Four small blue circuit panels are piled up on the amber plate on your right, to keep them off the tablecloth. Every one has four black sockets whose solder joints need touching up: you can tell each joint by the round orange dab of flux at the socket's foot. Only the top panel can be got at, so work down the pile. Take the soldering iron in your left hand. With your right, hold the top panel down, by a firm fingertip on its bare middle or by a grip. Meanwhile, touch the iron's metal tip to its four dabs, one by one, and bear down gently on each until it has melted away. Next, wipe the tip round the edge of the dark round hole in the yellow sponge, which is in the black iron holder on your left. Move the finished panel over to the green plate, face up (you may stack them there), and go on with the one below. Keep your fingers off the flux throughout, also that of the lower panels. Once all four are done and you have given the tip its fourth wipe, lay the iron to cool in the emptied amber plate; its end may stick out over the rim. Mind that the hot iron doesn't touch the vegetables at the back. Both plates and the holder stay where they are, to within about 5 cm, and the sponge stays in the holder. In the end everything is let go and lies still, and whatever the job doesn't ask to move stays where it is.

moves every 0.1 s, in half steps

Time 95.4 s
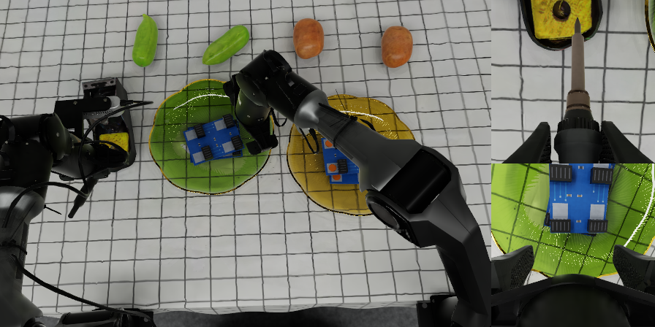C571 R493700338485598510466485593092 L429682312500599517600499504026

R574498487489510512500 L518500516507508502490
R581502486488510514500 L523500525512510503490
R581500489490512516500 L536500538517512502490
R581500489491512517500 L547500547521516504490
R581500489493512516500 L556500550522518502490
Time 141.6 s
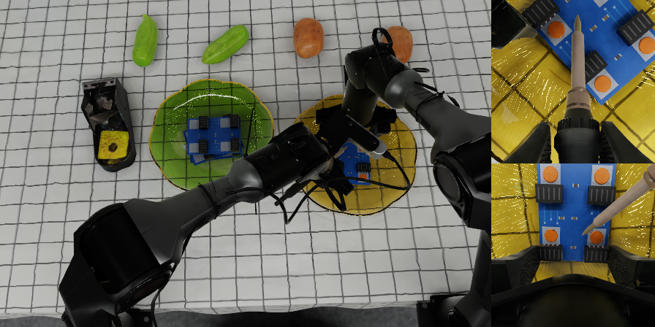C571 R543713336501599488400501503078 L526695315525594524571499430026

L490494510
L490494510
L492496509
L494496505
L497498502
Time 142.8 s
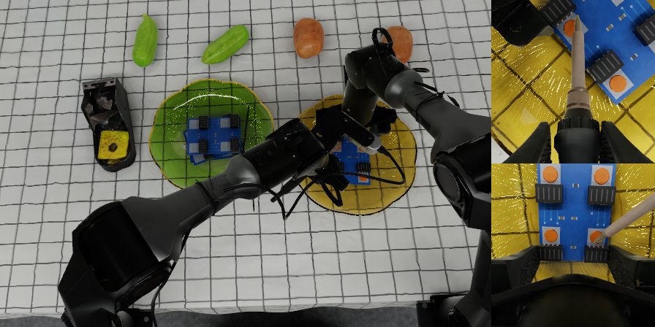C571 R543713336501599488400501503078 L524696317523594524573500431026

L490520503
L495520504
L500518503
L502518499
L500518497
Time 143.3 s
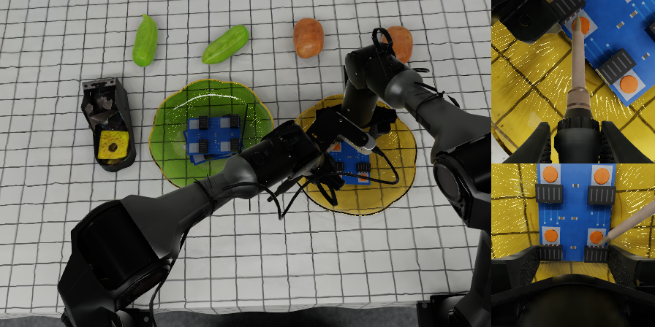C571 R543713336501599488400501503078 L523698318523594525573500431026

L499520496
L499520496
L499520496
L499518496
L499518496
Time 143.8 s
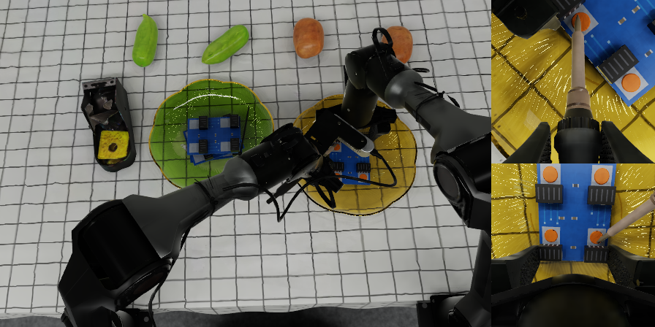C571 R543713336501599488400501503078 L522700318523594525573500431026

L499516496
L499514496
L500512497
L502510496
L502510496
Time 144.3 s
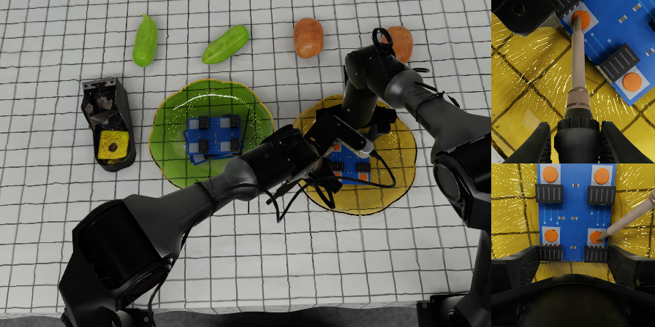C571 R543713336501599488400501503078 L522701318523594525573500431026

L500508497
L500506497
L500504497
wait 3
L502486499
L503472500
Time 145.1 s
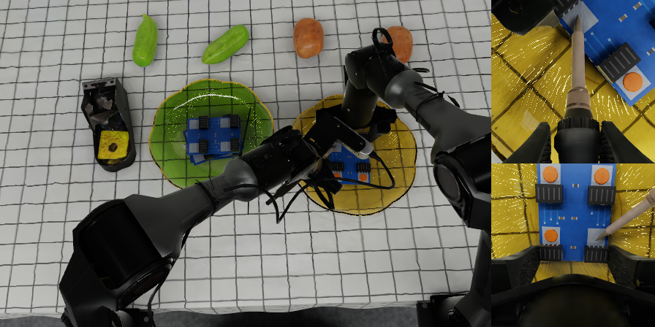C571 R543713336501599488400501503078 L522701318523594525572500431026

L529466497
L550462496
L547468495
L546482494
L542490497
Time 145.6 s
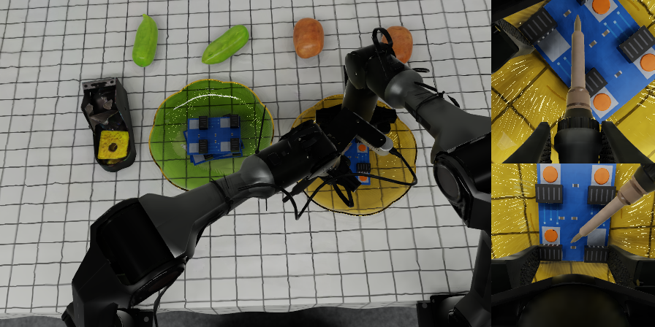C571 R543713336501599488400501503078 L530697317524594524572500431026

L541492500
L530490499
L520494499
L513500500
L508504501
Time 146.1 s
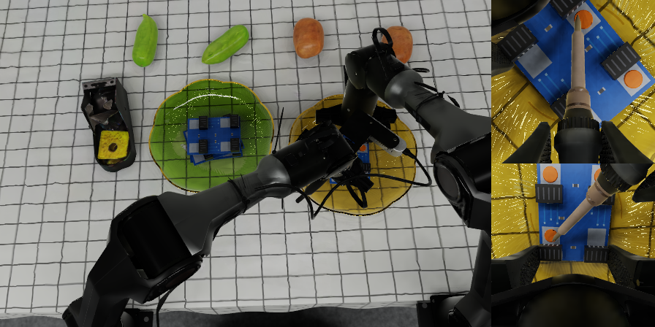C571 R543713336501599488400501503078 L534699317522595524572500431026

L508506501
L508500501
L507498499
L504498499
L503500498
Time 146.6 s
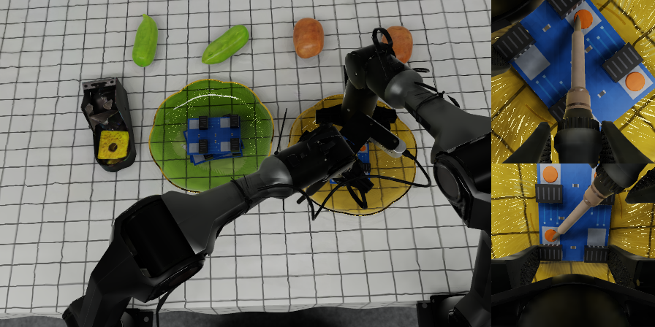C571 R543713336501599488400501503078 L535701317523594524572500431026

L503502498
L503502498
L502504496
L502502496
L502502499
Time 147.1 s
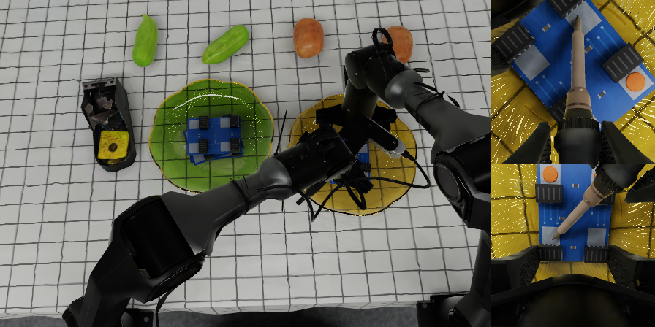C571 R543713336501599488400501503078 L535701317523594524572500431026

hold
hold
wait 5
L500486497
L501472494
L500460477
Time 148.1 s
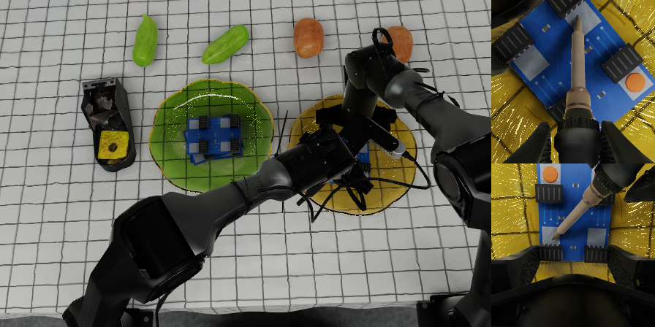C571 R543713336501599488400501503078 L535701317523594525572501431026

L497448461
L496452444500500500490
L494462438
L494476454
L494486461498498501490
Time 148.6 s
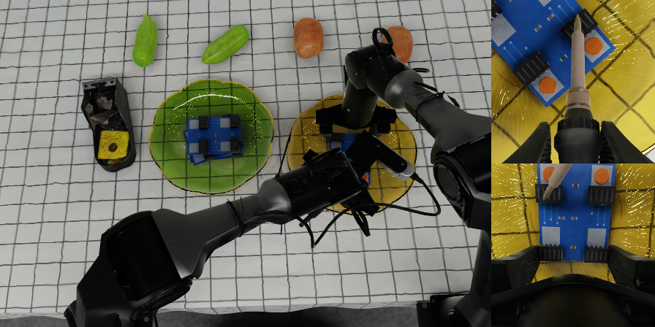C571 R543713336501599488400501503078 L535697306522594524572501430026

L495486468
L494486477
L496494485
L498500494
L499498498
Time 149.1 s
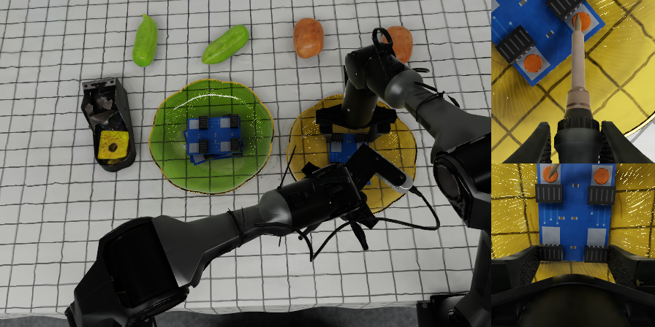C571 R543713336501599488400501503078 L534699302521595523572501431026

L501498502
L502498503
L502496503
L502496503
L501498502
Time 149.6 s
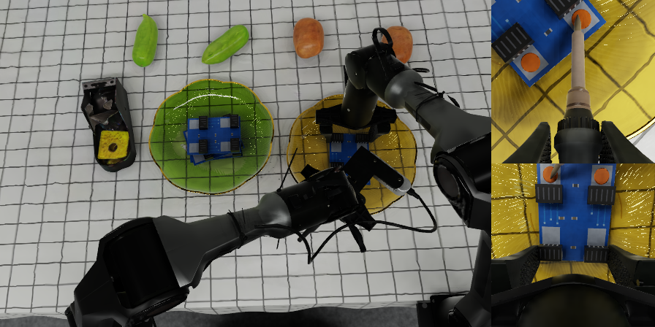C571 R543713336501599488400501503078 L534701302522595524572501431026

L501498502
L501498502
L500498500
L498500501
hold
